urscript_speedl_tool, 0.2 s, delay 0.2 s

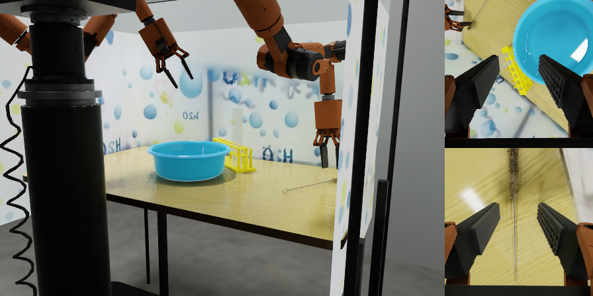R 326 252 1057, 8 99 -12, 54 -14 -83, 45. L -122 9 1157, 50 87 1, -87 50 0, 47. Camera 308, 0 19 98, 100 0 0

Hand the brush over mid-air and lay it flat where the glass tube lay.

speedl(in_tool([-0.009, -0.002, 0.040, 0.00, 0.01, 0.00]), a=5) # right
rq_move(102) # right
speedl(in_tool([0.000, 0.000, 0.000, 0.00, 0.00, 0.00]), a=5) # left
rq_move(88) # left
